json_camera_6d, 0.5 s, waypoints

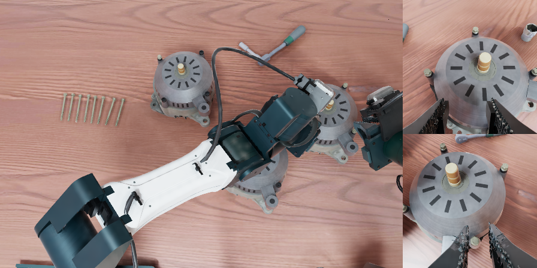R 303 -18 791, -33 -39 86, 87 -47 11, 18. L 198 -39 796, 59 -31 74, 70 65 -29, 29. Camera 921, -7 -35 -93
{"right": {"position": [0.303, -0.018, 0.791], "rotation": [-0.363, -0.788, -0.498, 0.873, -0.474, 0.115], "gripper": 0.018}, "left": {"position": [0.198, -0.039, 0.796], "rotation": [0.395, -0.692, -0.604, 0.703, 0.651, -0.287], "gripper": 0.029}}

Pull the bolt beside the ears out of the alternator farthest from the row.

{"right": {"position": [0.302, -0.013, 0.797], "rotation": [-0.359, -0.796, -0.487, 0.872, -0.473, 0.129], "gripper": 0.018}, "left": {"position": [0.223, -0.045, 0.788], "rotation": [0.370, -0.673, -0.640, 0.688, 0.662, -0.298], "gripper": 0.030}}
